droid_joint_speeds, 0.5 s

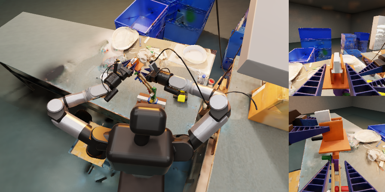R joints -131 -71 113 -110 5 0 34, 503 28 367, 55 78 -31, 82 -57 2, 35. L joints -73 89 -61 -126 -17 28 -26, 525 101 425, 83 -56 10, -56 -83 4, 45. Camera -172 -22 1221, 49 3 -87, 8 -100 1

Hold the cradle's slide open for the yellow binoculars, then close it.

[0.66, -0.19, -0.72, -0.15, 0.26, 0.20, -0.14, 0.41, -1.12, 0.18, -0.75, 0.12, 1.79, -0.22, 1.22, 0.61]
